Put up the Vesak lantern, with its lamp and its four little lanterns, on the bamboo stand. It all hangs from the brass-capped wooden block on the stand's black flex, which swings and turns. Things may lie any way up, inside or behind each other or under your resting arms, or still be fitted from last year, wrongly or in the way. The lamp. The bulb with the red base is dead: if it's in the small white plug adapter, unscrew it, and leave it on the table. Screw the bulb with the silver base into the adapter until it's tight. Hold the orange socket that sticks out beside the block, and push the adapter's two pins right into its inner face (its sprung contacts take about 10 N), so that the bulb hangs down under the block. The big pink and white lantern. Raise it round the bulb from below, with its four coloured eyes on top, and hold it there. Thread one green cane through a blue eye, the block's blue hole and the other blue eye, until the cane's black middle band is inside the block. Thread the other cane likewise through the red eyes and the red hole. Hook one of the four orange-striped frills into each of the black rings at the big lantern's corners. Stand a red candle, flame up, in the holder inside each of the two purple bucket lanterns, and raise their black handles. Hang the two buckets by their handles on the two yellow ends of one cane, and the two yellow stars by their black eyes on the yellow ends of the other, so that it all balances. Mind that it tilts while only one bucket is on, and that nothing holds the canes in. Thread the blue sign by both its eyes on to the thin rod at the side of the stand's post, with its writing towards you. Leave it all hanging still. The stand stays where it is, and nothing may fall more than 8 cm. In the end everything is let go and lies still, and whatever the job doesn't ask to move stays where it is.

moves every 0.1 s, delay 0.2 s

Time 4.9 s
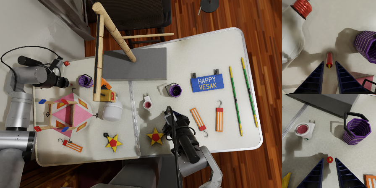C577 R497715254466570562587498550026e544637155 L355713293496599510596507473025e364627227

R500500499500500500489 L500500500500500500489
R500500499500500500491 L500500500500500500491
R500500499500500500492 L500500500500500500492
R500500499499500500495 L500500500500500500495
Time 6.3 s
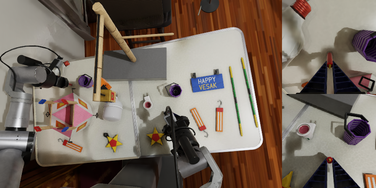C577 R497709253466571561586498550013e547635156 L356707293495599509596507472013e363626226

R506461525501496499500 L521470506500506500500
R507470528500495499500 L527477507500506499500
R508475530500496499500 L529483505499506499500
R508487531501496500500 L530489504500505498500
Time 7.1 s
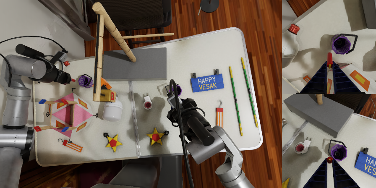C577 R502694272460572557581498559013e558630174 L375694295500600508591504459013e364625229

R504503511500499500500 L507500501501503500500
R502504510 L507503501501503500500
R503504510 L506504501501503500500
R502503507501499500500 L506504499
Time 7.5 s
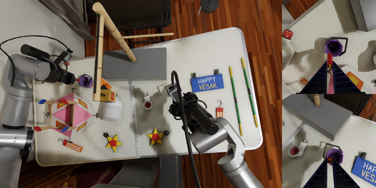C577 R503696276459572557580498560013e558630179 L378695296501600510590504456013e364625229

R501502506 L505503500501502500500
R501503506 L505503500
R501502506 L505504499500502499500e496497500
R501502506 L505503500e496496500
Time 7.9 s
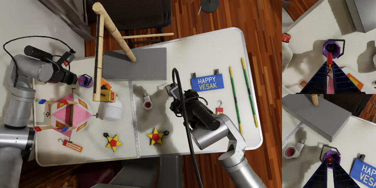C577 R504697278459571557579498561013e558630181 L380696295501599510589504454013e364625229

R501502504 L500501501
R500501502
hold
hold
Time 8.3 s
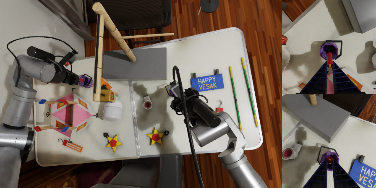C577 R504698279459571557579498561013e558631182 L382696295502599510588503452013e364624229

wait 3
R500505501501499502500 L499506500500500501500
R500510502502500502500 L498512500
R502516501 L499516499
R500517499 L499517498500500501500
R502515499500500501500 L500515498
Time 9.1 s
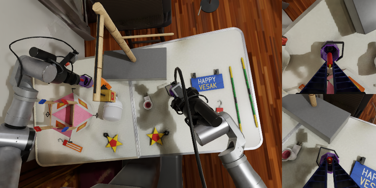C577 R503701280457569558579498561013e557632182 L381700296501599511588504453013e365625229

R501507500 L501509498
R501506500 L500507499
R500506500 L500508499
R501507500 L500509498
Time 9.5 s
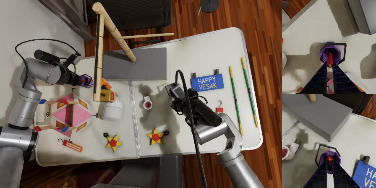C577 R504705280457569558579499561013e556633182 L381704296500599511588505453013e366626228

R501506500 L500508498
R500505500 L501507499
R500505500 L501507499
R500505500 L501506499
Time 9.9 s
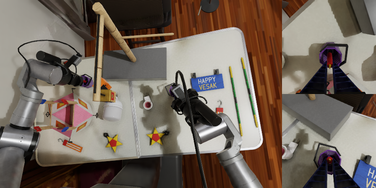C577 R504707280457569558579499561013e555634182 L381707296500599511588505453013e366627228

R500503500 L501504499
L501502499
hold
hold
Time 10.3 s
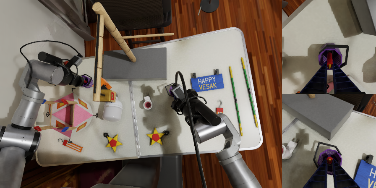C577 R504709280457569558579499561013e554634182 L381708295500599511588505453013e367628228

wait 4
R500502500 L500502500
R501503500501500499500 L500503499
R501504500 L500504499
R500505499 L500504500
R501506498 L500504500
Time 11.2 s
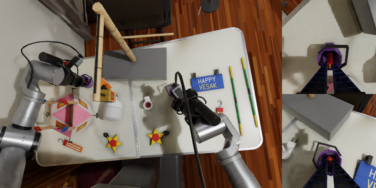C577 R504709281457568559579497561013e554634182 L381709295500599511588505453013e367628228

R500505499 L500504500
R500505499 L500504501
R500504500 L500504500
R500502500 L500503500
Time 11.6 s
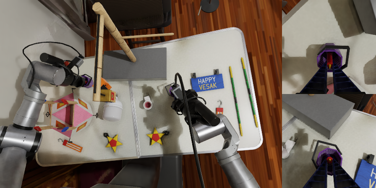C577 R504711280457569559579497561014e554635182 L381711295500599510588505453013e368628228

L500503501
L500503500
hold
hold
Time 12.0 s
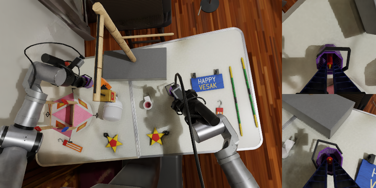C577 R504712280457569559579497561014e553635182 L381713295500599510588505453013e368629228

hold
R500500500500500501514 L500499501500500500514
R500500500500500501509 L500499501500500500508
R502501500500500500505
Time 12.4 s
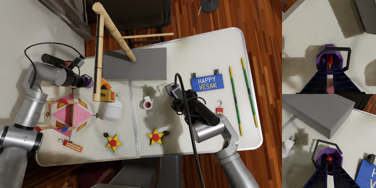C577 R504712280457568559579498561017e553635182 L381713295500599510588505453017e368629228

hold
hold
hold
hold
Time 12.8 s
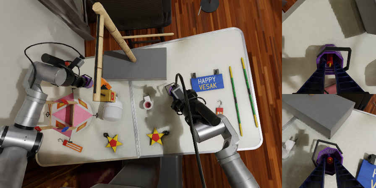C577 R504712280457568559579498561023e554635182 L381712295500599511588505453022e368628228

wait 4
L500491498
L500481497
L498470498
L499463499
L500455498505501498540
L501449497509502496540
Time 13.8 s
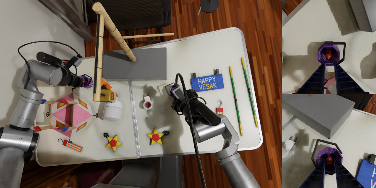C577 R504712280457568559579498561023e554635182 L381702293500600510588505453022e363627226

L502449492513503494540
L505450490517504492540
L504451488518505492536
L504451489518505492521e467489460
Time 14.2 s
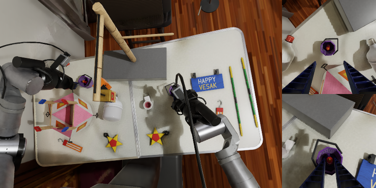C577 R504712280457568559579498561023e554635182 L383682291510596526586505450082e352624217

L504451489518505492506e471488459
L503451488518505493500
L505448487518504491500
L506445487517502490500
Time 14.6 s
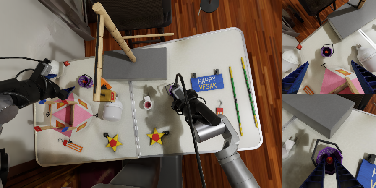C577 R504712280457568559579498561023e554635182 L385662286524585548583507445102e341622202

L507444488514500489500
L510443488512499487500
L515445489506494485500
L518448490501491485500
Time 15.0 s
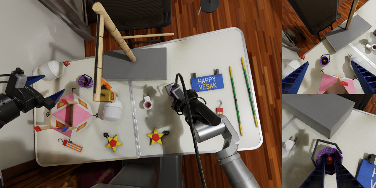C577 R504712280457568559579498561023e554635182 L389639281539568562583503445102e337621192

L521455492497490487500
L522462492494489488500
L524480492491490491500
L524496492488490494500
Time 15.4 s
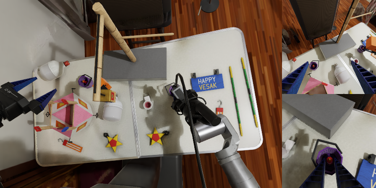C577 R504712280457568559579498561023e554635182 L397622277543563565590481460102e336617196

L524512491485490498500
L523520491484491500500
L520527491485493502500
L518529491487494503500e505480524
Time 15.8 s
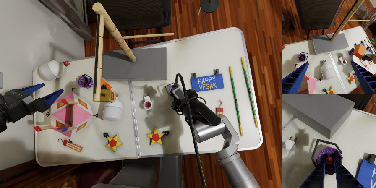C577 R504712280457568559579498561023e554635182 L407625273537574557593469479102e336608208

L515526492489495503500e505483519
L510528492491497505500
L509531492493498506500
L511534490493498506500
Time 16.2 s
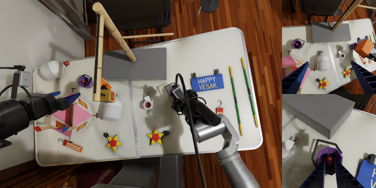C577 R504712280457568559579498561023e554635182 L413636270529584547595471491102e339603217

L508523493495499504500e505495510
L506523493496500504500e503493508
L504529493496500506500
L507536488494501507500
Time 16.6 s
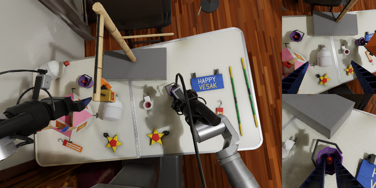C577 R504712280457568559579498561023e554635182 L416647267522588541597478495102e343605222

L505524492496500505500
L505523493497500505500e507499509
L505529492497500506500e509500511
L505536489496501507500
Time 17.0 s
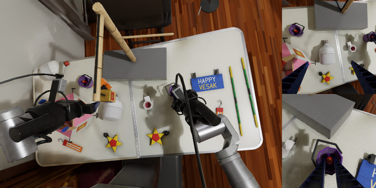C577 R504712280457568559579498561023e554635182 L419658263515592536599485496102e348608226

L504524492497501505500
L504524492497501505500
L504529493497500506500e514504511
L505536488495501507500e517505512
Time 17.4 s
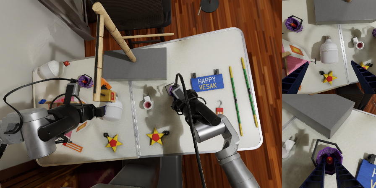C577 R504712280457568559579498561023e554635182 L420670260508594532600494495102e353610230

L503523494497501505500
L504523493497500505500
L504527494497500506500
L505528490496501506500e517505509
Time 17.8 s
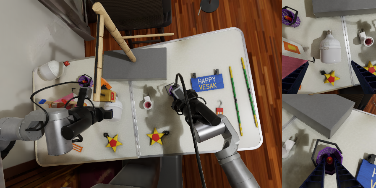C577 R504712280457568559579498561023e554635182 L422681257500596528600502494102e359613233

L502522493498500505500e513499509
L502514497499500503500
L502512497499500502500
L502511498499500502500
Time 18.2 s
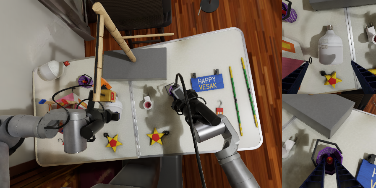C577 R504712280457568559579498561023e554635182 L424690254493597524599508493102e365615236

L501511497e507496506
L500509497499500502500e506493507
L499506499
L501506499499500501500
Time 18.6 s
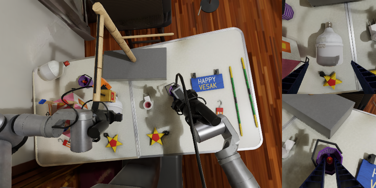C577 R504712280457568559579498561023e554635182 L424694253491597523599511493102e367616237

L501506499
L501506498499500501500
L501506497e506496505
L500504498e505494505
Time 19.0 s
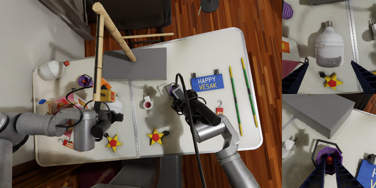C577 R504712280457568559579498561023e554635182 L425696252490597522599512493102e369615238

hold
hold
hold
hold
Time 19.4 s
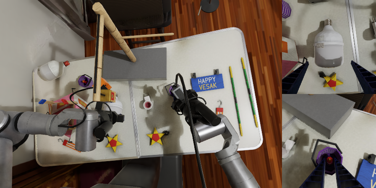C577 R504712280457568559579498561023e554634181 L425697252489597521599512493102e370614239

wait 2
R503494495
R507487490
R509478487
R508472487
R506469490
R505470491
